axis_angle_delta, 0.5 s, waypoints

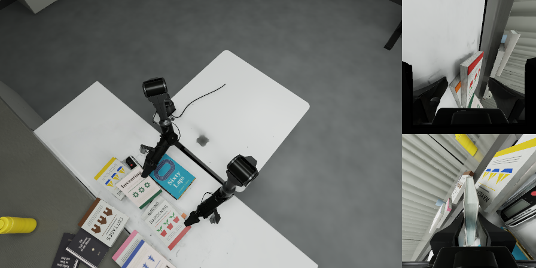R 343 -73 118, 95 8 -29, -18 -59 -78, 22. L 346 235 54, 88 -22 -43, 44 0 90, 86. Camera 338 294 1181, -29 -26 -92, -66 75 0

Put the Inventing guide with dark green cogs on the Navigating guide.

right position: 0.7 -2.0 5.5; rotation: 0.99 0.14 0.06 7.1; gripper: 0.0
left position: 0.0 0.0 0.0; gripper: 8.6
